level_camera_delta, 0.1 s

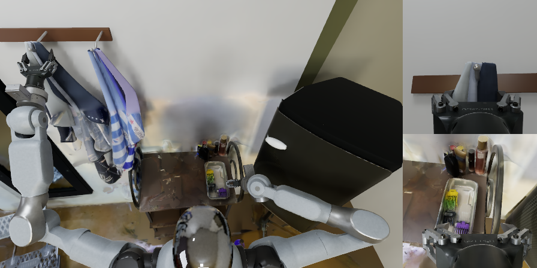R 218 1006 529, -12 84 53, 98 1 21, 102. L -600 409 748, -15 -35 93, 99 0 16, 78. Camera 1235, 2 76 65, 100 -3 0

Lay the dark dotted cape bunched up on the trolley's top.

L499499499501500500460
